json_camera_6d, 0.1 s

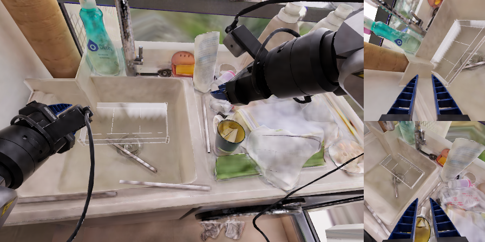R 94 -75 446, -47 1 88, 72 -57 39, 27. L -291 -20 465, -1 -43 90, 47 79 39, 31. Camera 507, 12 -54 -83
{"right": {"position": [0.094, -0.075, 0.446], "rotation": [-0.509, -0.819, -0.266, 0.720, -0.574, 0.390], "gripper": 0.027}, "left": {"position": [-0.291, -0.020, 0.465], "rotation": [0.883, -0.427, -0.197, 0.470, 0.794, 0.386], "gripper": 0.031}}

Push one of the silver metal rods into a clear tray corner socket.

{"right": {"position": [0.042, -0.048, 0.456], "rotation": [-0.596, -0.778, -0.197, 0.671, -0.618, 0.409], "gripper": 0.026}, "left": {"position": [-0.289, -0.011, 0.464], "rotation": [0.958, -0.255, -0.129, 0.285, 0.862, 0.420], "gripper": 0.030}}
